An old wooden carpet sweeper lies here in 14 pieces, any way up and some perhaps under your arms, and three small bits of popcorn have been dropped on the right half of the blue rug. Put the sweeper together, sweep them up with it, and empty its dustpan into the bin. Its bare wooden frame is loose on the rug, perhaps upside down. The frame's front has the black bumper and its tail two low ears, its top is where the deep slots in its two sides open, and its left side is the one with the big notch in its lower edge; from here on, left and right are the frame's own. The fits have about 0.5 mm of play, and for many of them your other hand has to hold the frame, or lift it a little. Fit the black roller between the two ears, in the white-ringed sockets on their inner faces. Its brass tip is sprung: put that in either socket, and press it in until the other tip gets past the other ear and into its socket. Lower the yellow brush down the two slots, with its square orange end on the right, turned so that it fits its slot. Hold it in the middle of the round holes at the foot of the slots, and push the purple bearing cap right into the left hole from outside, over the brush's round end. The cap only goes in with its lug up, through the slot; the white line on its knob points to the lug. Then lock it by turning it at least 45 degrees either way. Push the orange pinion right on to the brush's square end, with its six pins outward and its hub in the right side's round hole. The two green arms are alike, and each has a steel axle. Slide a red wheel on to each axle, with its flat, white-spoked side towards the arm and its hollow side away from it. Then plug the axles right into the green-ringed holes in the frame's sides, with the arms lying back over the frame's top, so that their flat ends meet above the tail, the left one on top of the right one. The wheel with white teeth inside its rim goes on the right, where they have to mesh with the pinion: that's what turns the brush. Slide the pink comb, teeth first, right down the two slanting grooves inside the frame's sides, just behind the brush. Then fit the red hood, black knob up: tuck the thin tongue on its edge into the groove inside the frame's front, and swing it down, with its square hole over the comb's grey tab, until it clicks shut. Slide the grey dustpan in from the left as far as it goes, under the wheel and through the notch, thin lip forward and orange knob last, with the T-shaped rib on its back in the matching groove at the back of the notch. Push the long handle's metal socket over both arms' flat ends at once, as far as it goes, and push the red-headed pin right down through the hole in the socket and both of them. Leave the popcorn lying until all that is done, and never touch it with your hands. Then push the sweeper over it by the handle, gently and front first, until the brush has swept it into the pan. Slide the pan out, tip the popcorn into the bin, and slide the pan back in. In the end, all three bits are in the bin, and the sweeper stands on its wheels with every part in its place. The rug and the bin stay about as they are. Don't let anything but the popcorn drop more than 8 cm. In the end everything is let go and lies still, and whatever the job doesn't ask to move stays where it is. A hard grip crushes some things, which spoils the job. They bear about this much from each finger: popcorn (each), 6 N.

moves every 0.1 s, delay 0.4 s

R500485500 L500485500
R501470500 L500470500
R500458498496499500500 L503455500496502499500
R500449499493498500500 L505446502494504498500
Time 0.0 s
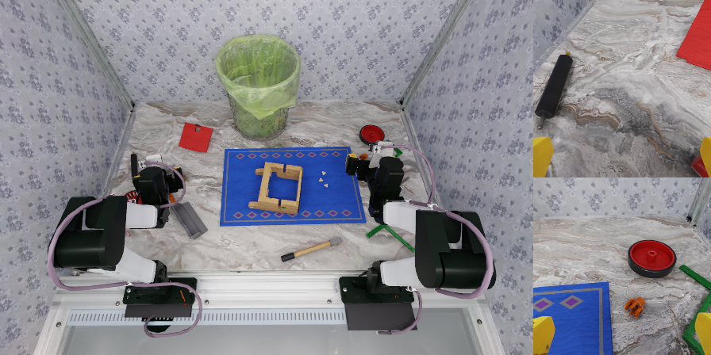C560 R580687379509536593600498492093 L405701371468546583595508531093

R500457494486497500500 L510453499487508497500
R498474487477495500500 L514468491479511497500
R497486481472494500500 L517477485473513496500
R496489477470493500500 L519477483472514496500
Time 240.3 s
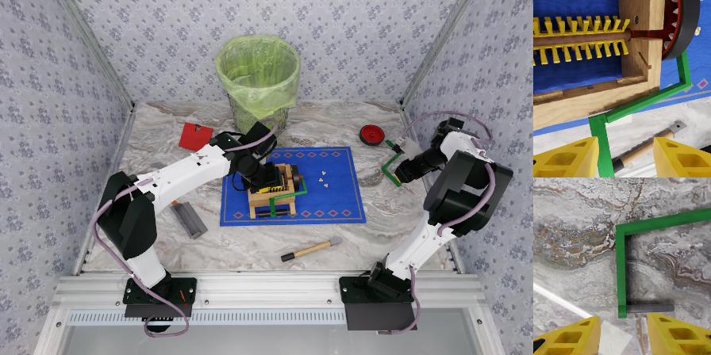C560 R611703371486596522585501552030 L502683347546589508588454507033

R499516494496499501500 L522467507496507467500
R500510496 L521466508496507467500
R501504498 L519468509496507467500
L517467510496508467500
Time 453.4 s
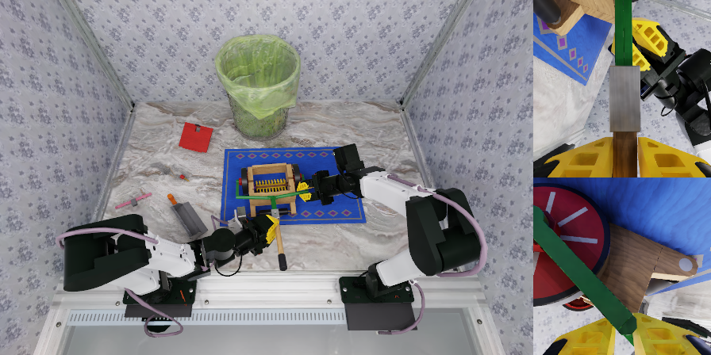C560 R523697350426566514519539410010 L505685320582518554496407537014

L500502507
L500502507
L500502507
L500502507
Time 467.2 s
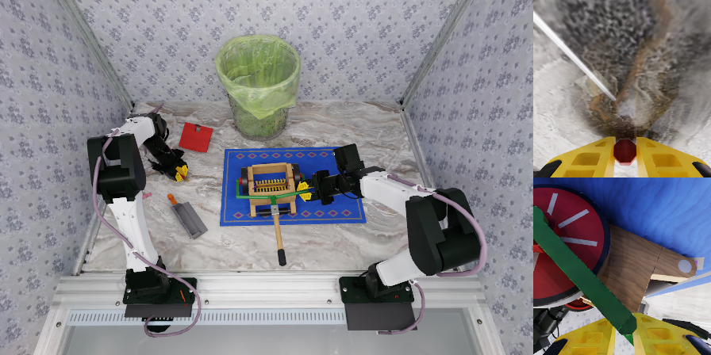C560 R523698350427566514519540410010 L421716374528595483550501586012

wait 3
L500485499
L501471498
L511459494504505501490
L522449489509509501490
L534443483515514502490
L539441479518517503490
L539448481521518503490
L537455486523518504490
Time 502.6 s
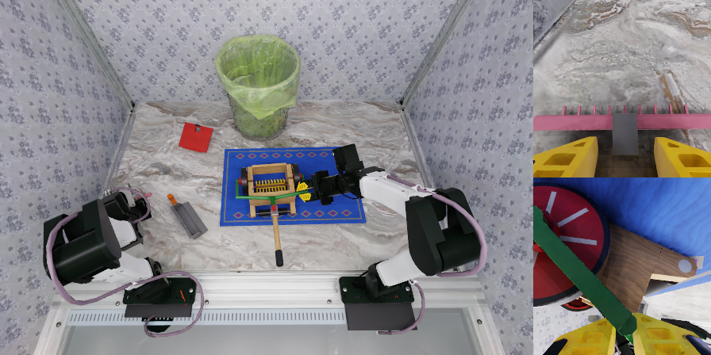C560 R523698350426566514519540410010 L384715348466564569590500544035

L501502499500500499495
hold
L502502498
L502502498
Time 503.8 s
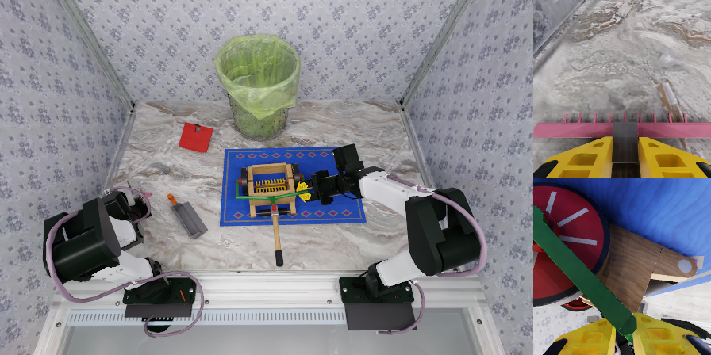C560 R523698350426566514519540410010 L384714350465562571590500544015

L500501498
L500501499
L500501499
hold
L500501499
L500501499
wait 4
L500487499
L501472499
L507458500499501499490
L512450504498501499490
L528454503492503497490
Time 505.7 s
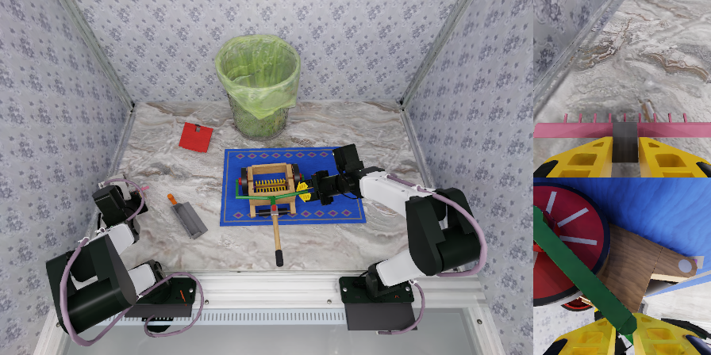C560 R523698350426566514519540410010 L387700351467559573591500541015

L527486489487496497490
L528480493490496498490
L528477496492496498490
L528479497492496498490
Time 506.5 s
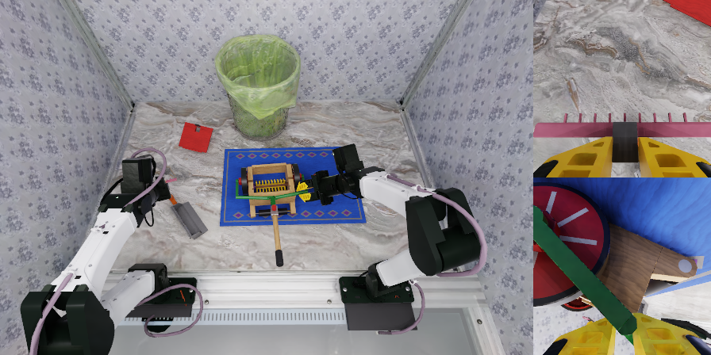C560 R523698350426566514519540410010 L414686351481577561596501529015

L530485497491496499490
L530486497491497500490
L530487498491497500490
L530488498491497500490
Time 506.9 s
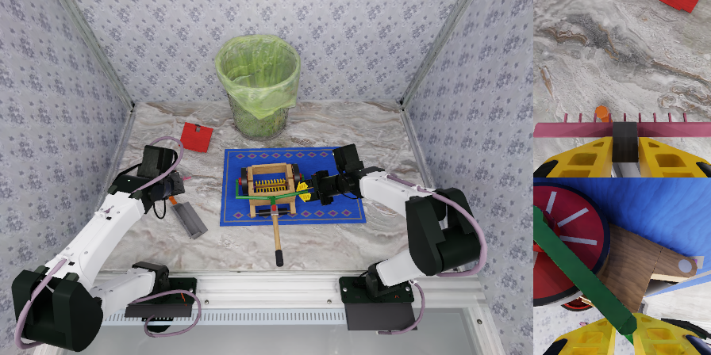C560 R523698350426566514519540410010 L426682351485583554596501526015

L530488498491497500490
L531489497491498500490
L533490497490499500490
L534491496490499499490
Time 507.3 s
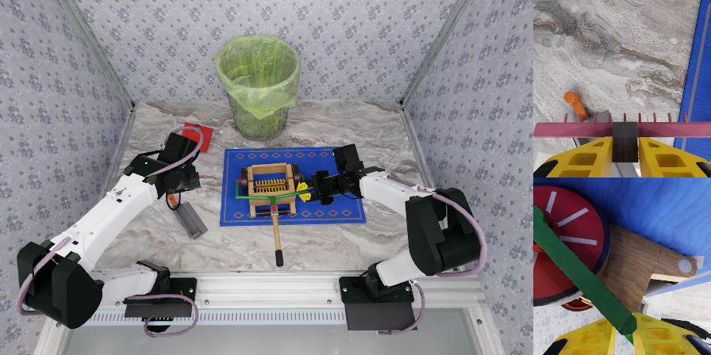C560 R523698350426566514519540410010 L438679351488588546597501523015

L535492496489500499490
L536495494488500498490
L537496494488501498490
L538498493487501498490
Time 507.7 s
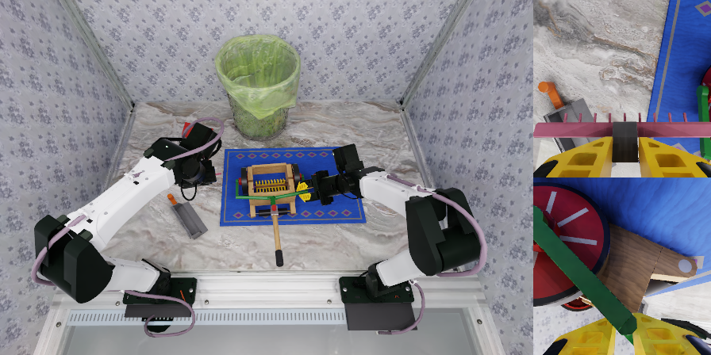C560 R523698350426566514519540410010 L450676352490592539598502521015

L538498493487501498490
L538499493487501498490
L537501491487501498490
L537502490486502499490
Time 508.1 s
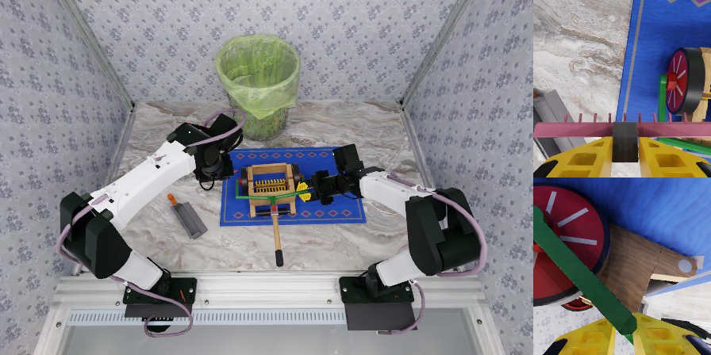C560 R523698350426566514519540410010 L462674353493595532598501518015

L538503490486502499490
L540506491486502499490
L540510490485502499490
L540513489485503500490
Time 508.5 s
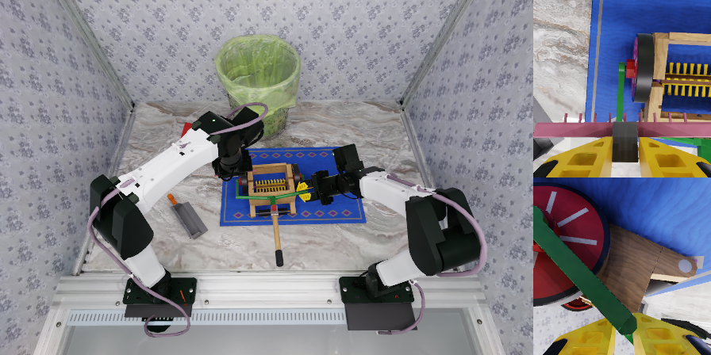C560 R523698350426566514519540410010 L475674354498597523599499515015

L529511489487502500490
L523518488488501501490
L518522488488500501490
L515520490490500501490
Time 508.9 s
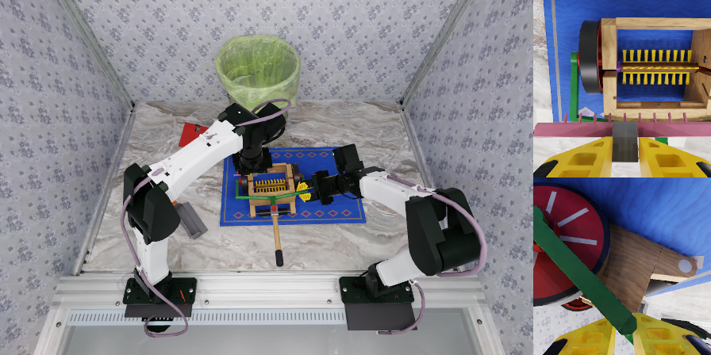C560 R523698350426566514519540410010 L489675355502599514599496511015

L513521491492500502490
L510518492493500502490
L508516494495500501490
L506516495495499501490
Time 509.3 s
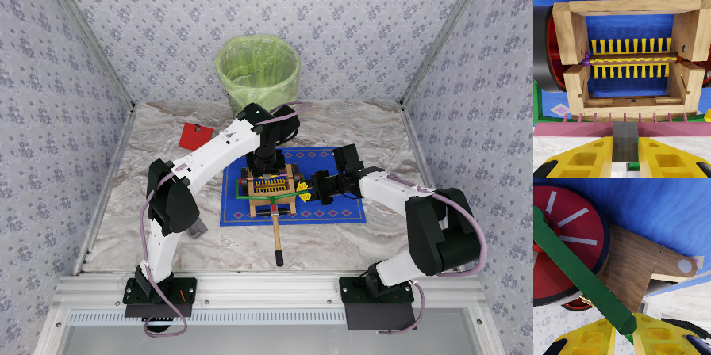C560 R523698350426566514519540410010 L497680355503600506600496508015

L505516496496499501490
L504519496496499502490
L503521496496499502490
L503522496496499503490
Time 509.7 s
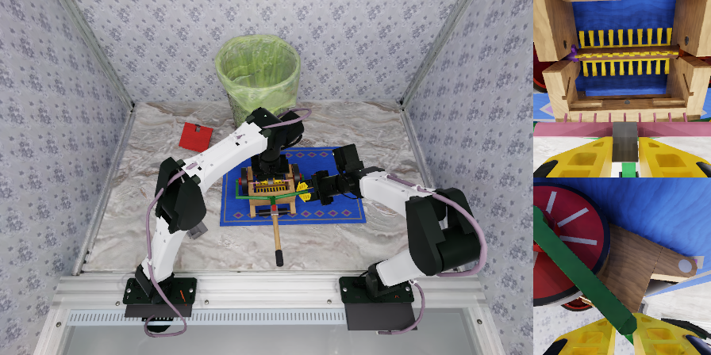C560 R523698350426566514519540410010 L500685354502600501600498508015

L503519496496499502490
L504519496496499502490
L503519496496499502490
L503519496496499502490
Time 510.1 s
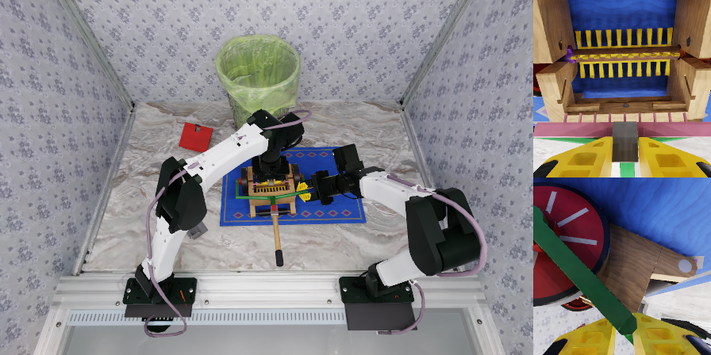C560 R523698350426566514519540410010 L500687353502600501600498508015

L503516495496499502490
L503514495496499502490
L503512495497499502490
L502511495497499502490
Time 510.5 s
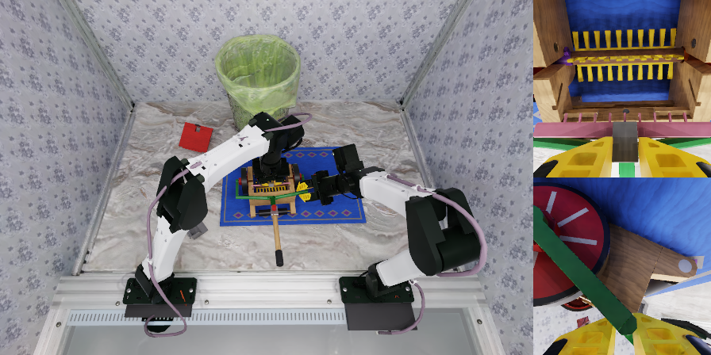C560 R523698350426566514519540410010 L500689354502600500600498508015

L502511495497500502490
L502511495496500502490
L502510495497500502490
L501507496
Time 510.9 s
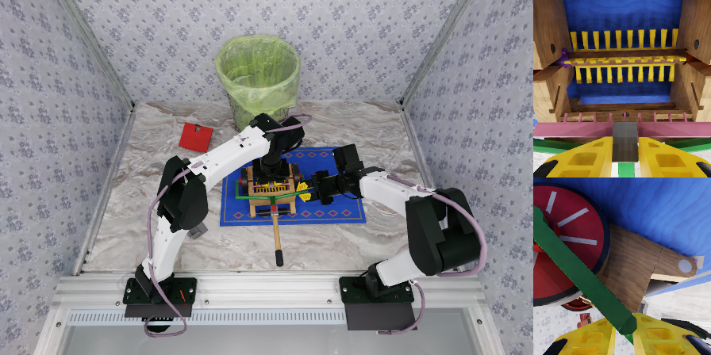C560 R523698350426566514519540410010 L500690354502600500600498508015

L500501498
L499498499
L499498500
L499498500
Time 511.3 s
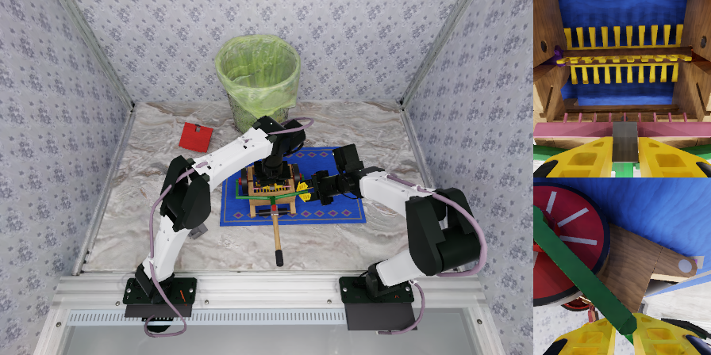C560 R523698350426566514519540410010 L501693353500600498600500508015

L499498500
L499498500
L499498500
L499498500
L499498500
L499498500
L498499501
L497499502500499500490
L496500504
L495500505
L496501505
L496502505500499500490
L496502505
L496502505
L496502505
L496502505
L496502505
L497502504
L499502502
L500502500
L501502500
L501502500
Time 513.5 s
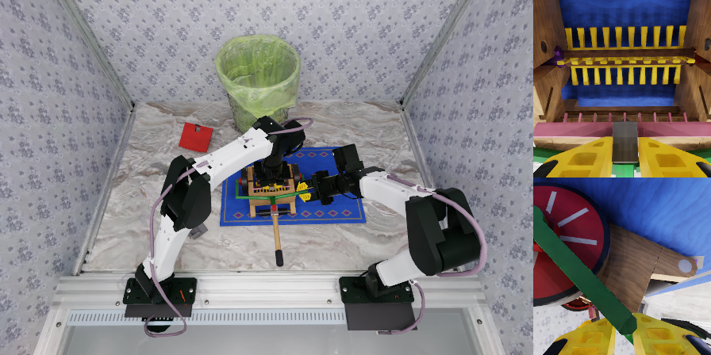C560 R523698350426566514519540410010 L500694353500600497600500509015

L501502500
L501502500
L501502500
L501502500
L501502500
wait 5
L500501500
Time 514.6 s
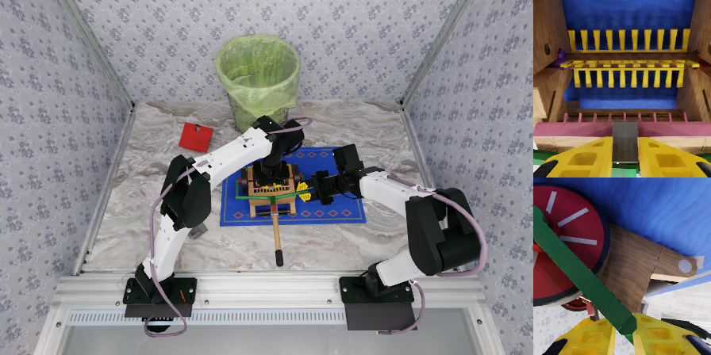C560 R523698350426566514519540410010 L500694354500600497600501510015

L500502501
L501502501
L501502501
L502503501
L502503502
L502503502
L502503502
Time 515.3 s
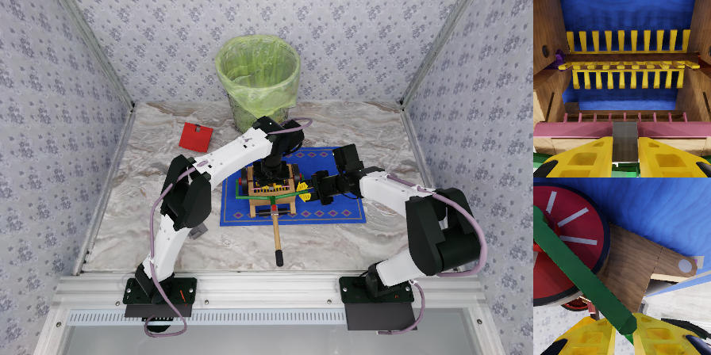C560 R523698350426566514519540410010 L500695354500600497600501509015

L502503502
L502503502
L501503502
L501503501
L501503501
L501503500
L501503501
L501503501
L500503501
L501502501
L501503501
L501503500
L501502501
L501502501
L501503501
L501503500
L502503500
L503503500
L503503500
L504503501
L504503501
L504503501
L504503501
L504503501
L504503501
L504502501
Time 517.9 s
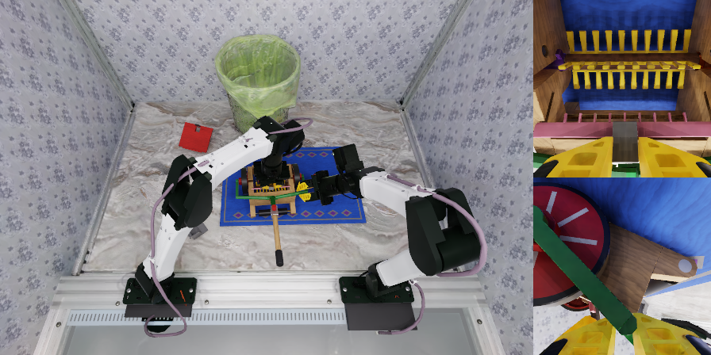C560 R523698350426566514519540410010 L500695354499600497600501509015

L504502501
L504502501
L504502500
L504503500
L504502501
L504503501
L504502501
L504502500
L504503500
L504502500
L505502500
L505501499500500499490
L505501499
L505501499
L505500499
L505500499
L505500499
L505500499
L505500499
L505500499
L505500499
L505500499
L505500499
L505500499
L505500499
L505500499
L505500499
L505500499
L505500499
L504499499
L504499500
L504498500
L504498500
L504498500
L504498500
L504498500
L504498500
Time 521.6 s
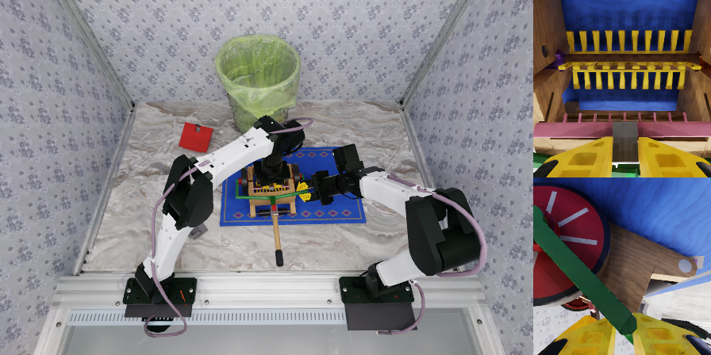C560 R523698350426566514519540410010 L500695354499600496600502510015

L504498500
L504498500
L503498500
L503498500
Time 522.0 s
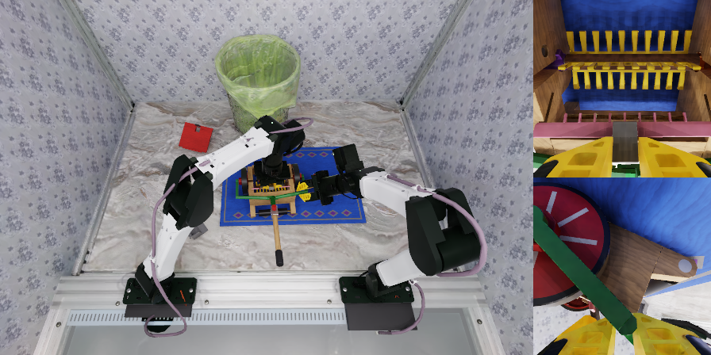C560 R523698350426566514519540410010 L500695354499600496600502510015

L503498500
L503498500
L503498500
L503498500
L503498500
L502499501
L499499502
L498500503
L498501503
L498502504
L498503504500500498490
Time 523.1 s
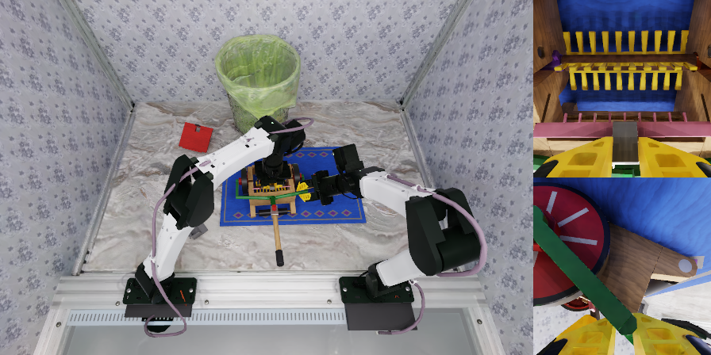C560 R523698350426566514519540410010 L501695354499600496600501509015

L498503504
L498504504
L498503504
L498503504
L498503504
L498503504
L499501503
L499499501
L499497500
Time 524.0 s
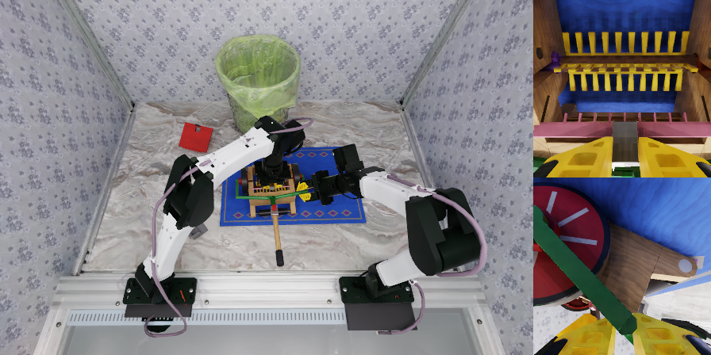C560 R523698350426566514519540410010 L501695354500600496600501510015

L499498500
L499497500
L499497500
L499497500
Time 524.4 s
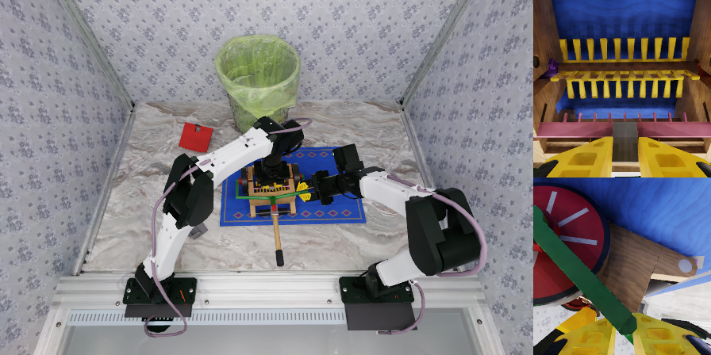C560 R523698350426566514519540410010 L500697355501600496600500509015

L499497500
L499497500
L499497500
L499498500
L499499501
L499501502
L499502503
L499505504
L499507505
L500508506
L500509506
L501510506
L501510506
L501510506
L501510506
L501510506
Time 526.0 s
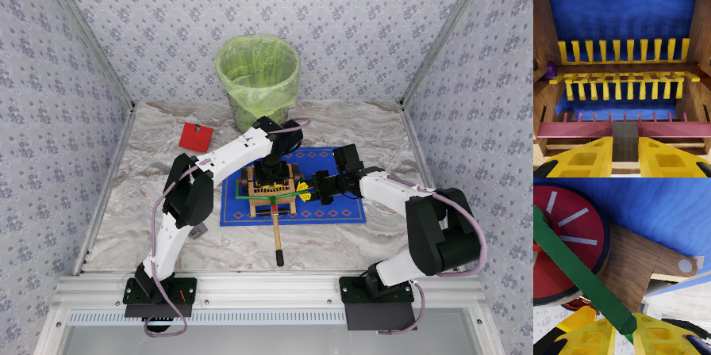C560 R523698350426566514519540410010 L500697355501600496600499509015

L501509505
L501506504
L500503502
hold
hold
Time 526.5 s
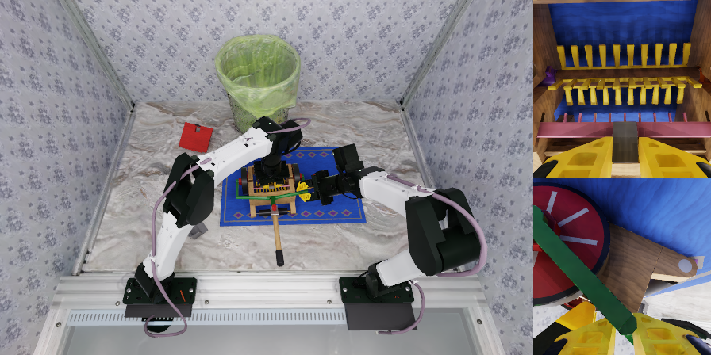C560 R523698350426566514519540410010 L500698356501600495600499509015

L500500500500500501526
L500500500500500501526
L499500500500500501521
L494497495498500503500
L492494493498500503500
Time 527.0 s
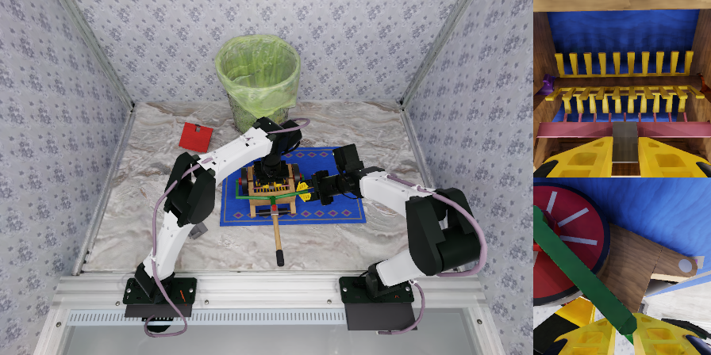C560 R523698350426566514519540410010 L500699357502600496600499509017

L492494493498500503500
L492495493497500503500
L493495493498500503500
L494495494498500503500
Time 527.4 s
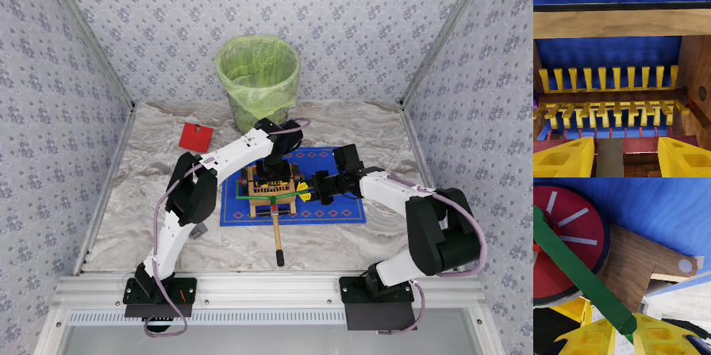C560 R523698350426566514519540410010 L502701359504600498599496509039

L496496496
L498496498
L500498500
hold
L501498501
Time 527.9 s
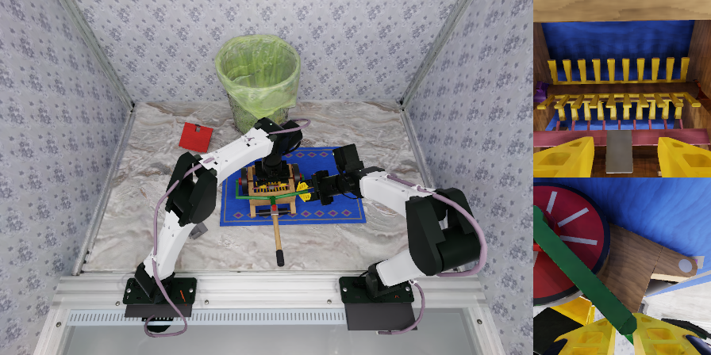C560 R523698350426566514519540410010 L501700358502600496600499509039

L501498501
L501498501
L501499501
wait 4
L499493501
L498487501
L498473501502500498500
L496462500502500497500
L487454502503496496500
L478449504504493495500
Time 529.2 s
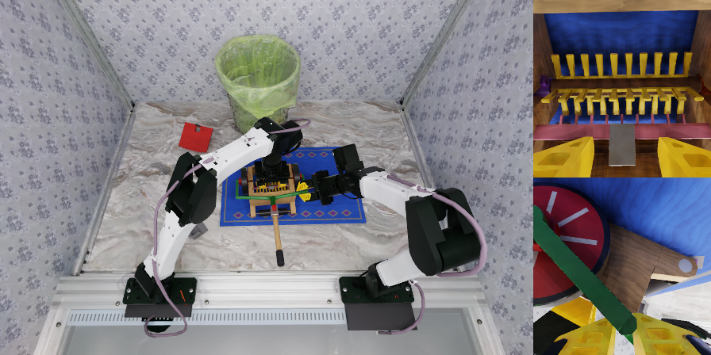C560 R523698350426566514519540410010 L501700357501600495600499509039

L467454508504489495500
L459461514503484496500
L454472516502482497500
L464488509499486499500
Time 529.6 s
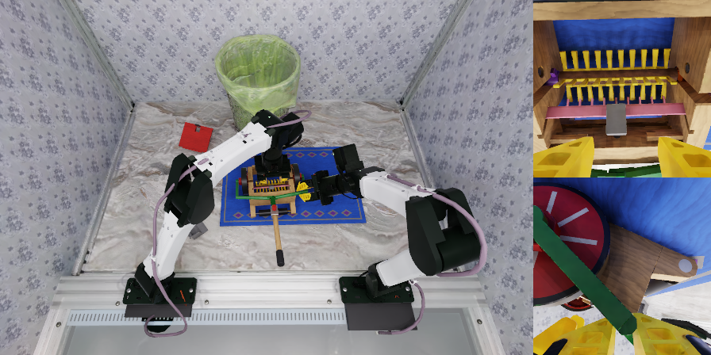C560 R523698350426566514519540410010 L501691358504600498599496509039

L466492508499486499500
L466491511500485498500
L461486515501483496500
L456484521503481495495
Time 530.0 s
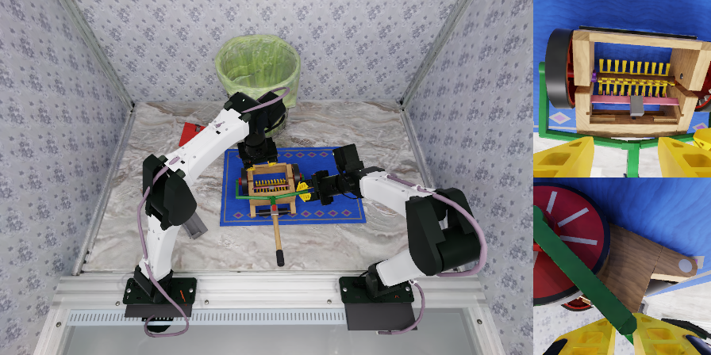C560 R523698350426566514519540410010 L491677363510599506597489521039

L456485524503480494495
L462489523503481494500
L466494525503482493500
L467497527504482493500
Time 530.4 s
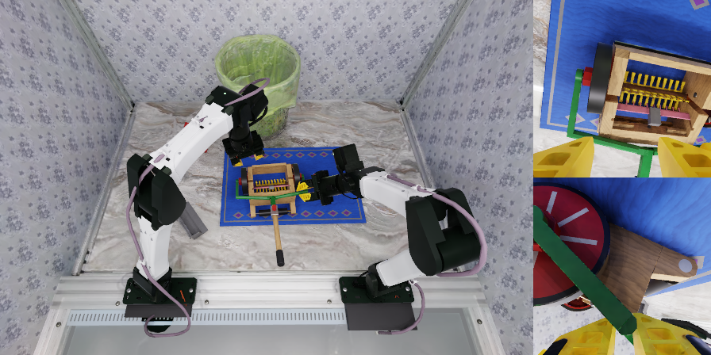C560 R523698350426566514519540410010 L481674366510599508593488534039

L468497529505482492500
L469499533506482492500
L471501536506482491500
L472504538507482491500
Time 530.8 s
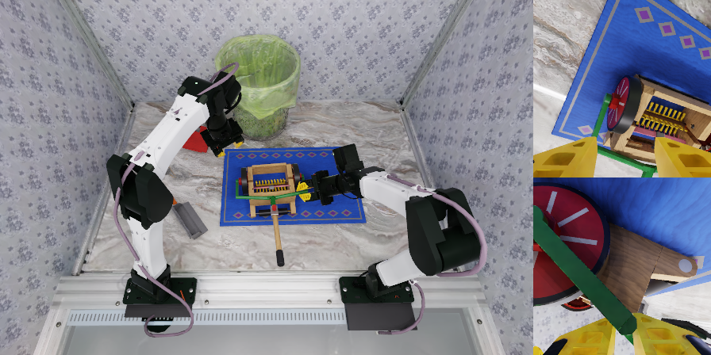C560 R523698350426566514519540410010 L467671373510599512585485551035

L483504530505487492500
L485509533505488492495
L485515536504488492495
L480519544505485492500
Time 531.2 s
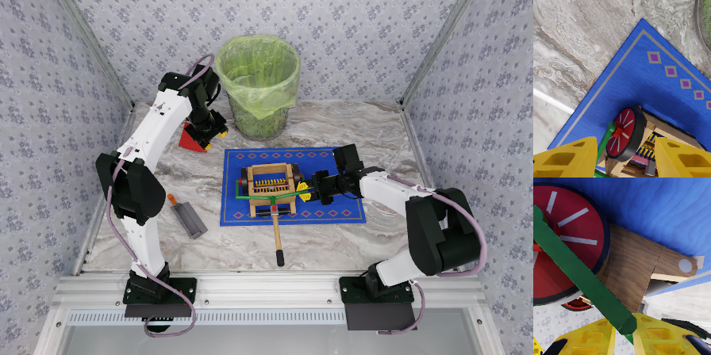C560 R523698350426566514519540410010 L456670381510598518574481565035

L481520541504487493500
L483521541505487493500
L486520541505488492500
L484521545506487492500
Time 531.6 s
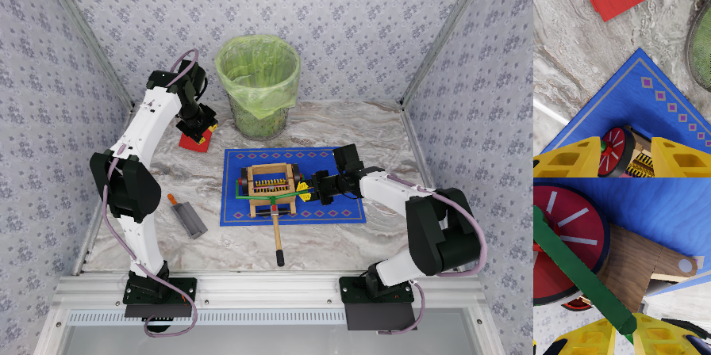C560 R523698350426566514519540410010 L449671387511597523564475573031

L481523547506487492500
L480525546506487493500
L482525545506487493500
L483525545506487493500
